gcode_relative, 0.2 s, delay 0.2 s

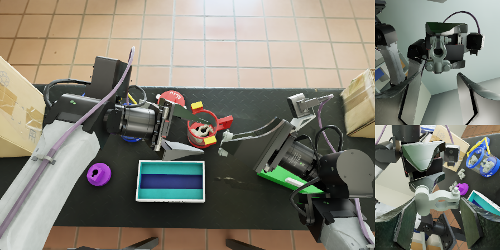R 254 -53 242, 50 86 7, 46 -19 -87, 62. L 260 10 257, 1 -90 -43, 84 -22 50, 53. Camera 102 30 702, 38 1 -93, 1 -100 0

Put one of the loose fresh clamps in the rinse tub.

T1 G91 G1 X0.0 Y0.0 Z0.0 A0.0 B0.0 C0.0 S20.3
T2 G91 G1 X-1.8 Y-12.8 Z-7.6 A-0.2 B0.0 C0.0 S52.7
